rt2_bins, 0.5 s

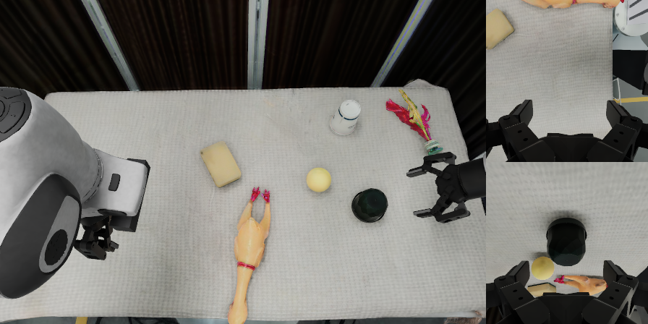R 519 -320 123, -8 64 -77, -99 -13 0, 85. L 333 252 308, -1 -1 -100, -100 -3 1, 85. Camera 216 24 886, 39 6 -92, 14 -99 0

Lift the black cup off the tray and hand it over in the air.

0 127 148 107 128 128 128 0 128 128 128 128 128 128 0
